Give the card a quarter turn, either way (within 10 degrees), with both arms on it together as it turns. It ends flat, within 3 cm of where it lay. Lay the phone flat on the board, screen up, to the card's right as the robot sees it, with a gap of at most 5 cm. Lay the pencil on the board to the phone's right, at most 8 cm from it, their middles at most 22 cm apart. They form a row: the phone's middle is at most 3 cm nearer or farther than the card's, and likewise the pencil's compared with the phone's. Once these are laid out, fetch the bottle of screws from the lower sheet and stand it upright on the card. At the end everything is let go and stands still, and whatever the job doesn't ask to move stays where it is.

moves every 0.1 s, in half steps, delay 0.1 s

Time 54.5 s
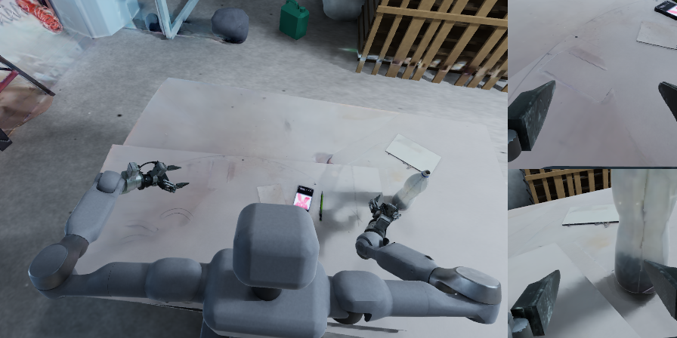C557 R655786398552528581585495447078e653707281 L436767415578548540544502410087e372706294

R548500494507508495506e500510496
R539502493505506495500e500510496
R534500494506504497500
R520504496
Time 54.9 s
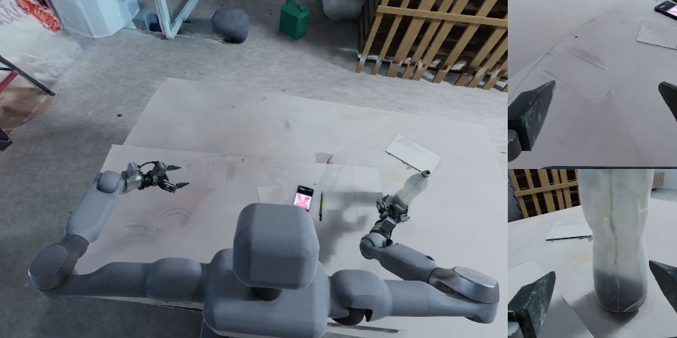C557 R665786397557521579582496442085e653709281 L436767415578548540544502410087e372706294

R516500498502502498500
R518500498504504498500
R518500498
R516502500502502498500
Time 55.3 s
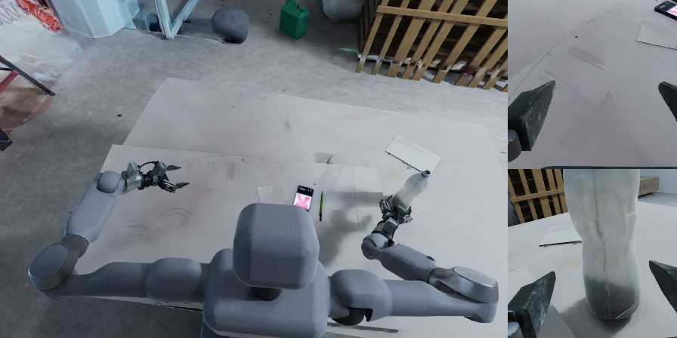C557 R667785397559519579580496441085e653709282 L436767415578548540544502410087e372706294

R518500498
R518500498502502498500
R514500496
R508502497
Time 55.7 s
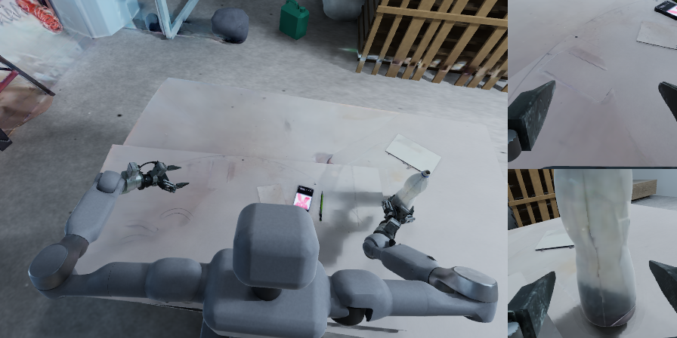C557 R671785397560517578580497440085e653709282 L436767415578548540544502410087e372706294

hold
hold
hold
hold
hold
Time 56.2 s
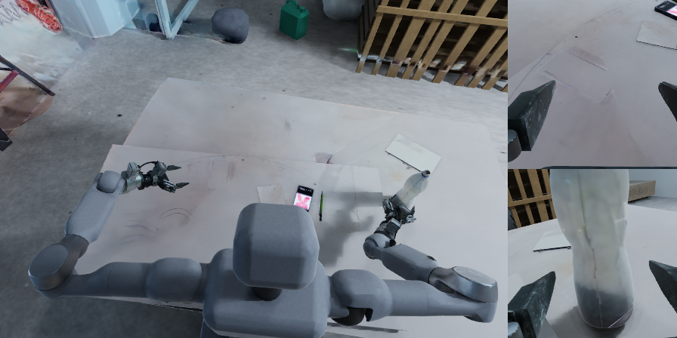C557 R671785397560517578579496439085e653710283 L436767415578548540544502410087e372706294

hold
R514506516
R528510533
R539506542
R540498548
R540494546
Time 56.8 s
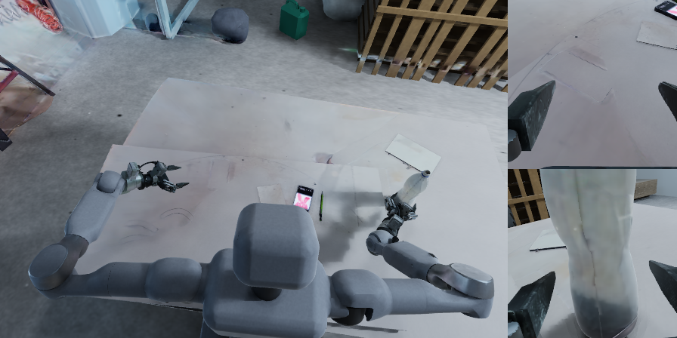C557 R677788403560518578580496440085e653711285 L436767415578548540544502410087e372706294

R538492546
R535492540
R533492538
R519494522502502500461e498516504
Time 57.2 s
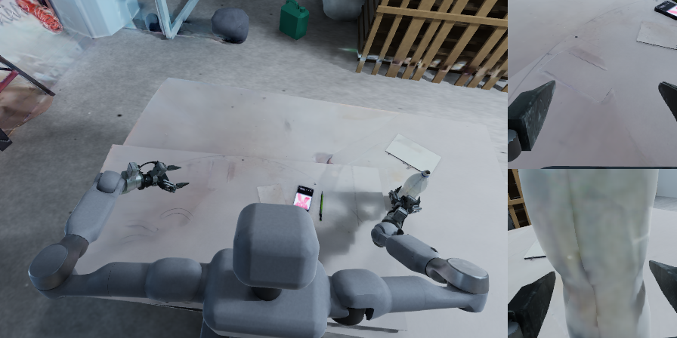C557 R683788410560518578580496440085e652713288 L436767415578548540544502410087e372706294

R507494509502502500461e500512498
R500500500502500500470
R502504498500500500478
R502504498498500500478
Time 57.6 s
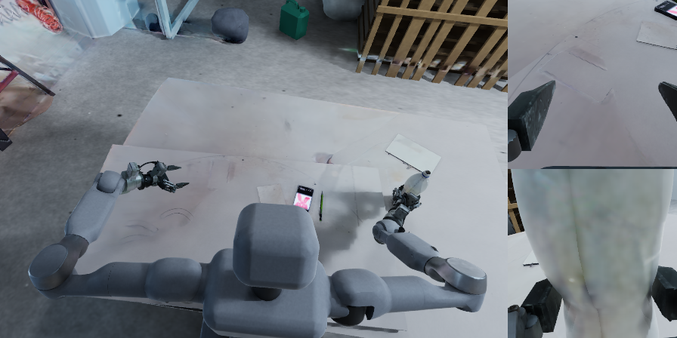C557 R684786413560516578580497440068e652715289 L436767415578548540544502410087e372706294

R502504500498502500478
R502482498
R500462498
R500436500
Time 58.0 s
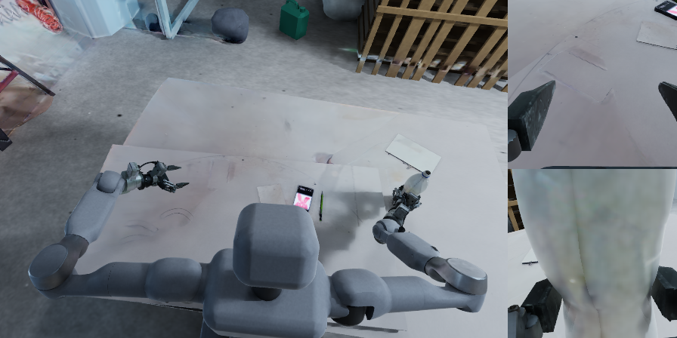C557 R684786411561519577579495439068e652714287 L436767415578548540544502410087e372706294

R501412508506500499490
R503410512508500499490
R501424510506500499490
R501452508
